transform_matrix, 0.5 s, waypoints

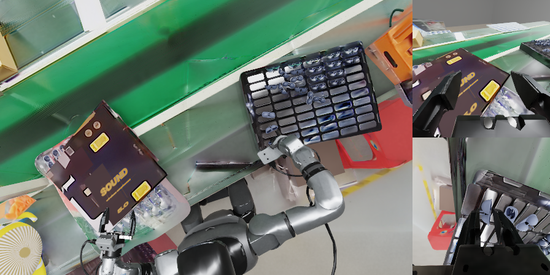R 202 -303 76, 7 4 -100, 96 27 8, 21. L 164 276 203, 89 -39 -24, -40 -92 4, 80. Camera 287 -93 1032, 2 3 -100, -33 -94 -3
right matrix: -0.274 0.959 0.071 0.202 0.962 0.271 0.041 -0.303 0.020 0.080 -0.997 0.076; gripper: 0.021
left matrix: 0.238 -0.396 0.887 0.164 -0.056 -0.917 -0.395 0.276 0.970 0.044 -0.241 0.203; gripper: 0.080

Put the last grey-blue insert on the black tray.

right matrix: -0.273 0.960 0.063 0.200 0.962 0.271 0.037 -0.306 0.018 0.071 -0.997 0.077; gripper: 0.035
left matrix: 0.238 -0.397 0.886 0.164 -0.057 -0.917 -0.395 0.276 0.969 0.044 -0.241 0.203
